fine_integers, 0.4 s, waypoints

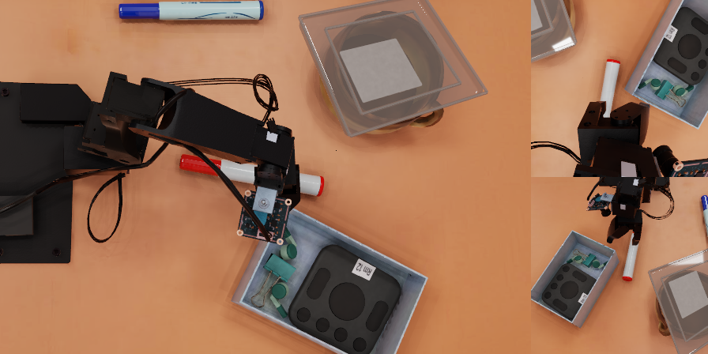R 122 -41 66, 23 -8 -97, -2 -100 8, 34. Camera -23 -113 704, 21 12 -97, 98 -5 20
12246,-4067,6575,30422,-179,3597,3362

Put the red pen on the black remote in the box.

10372,-2461,3610,30820,-3186,3182,3502
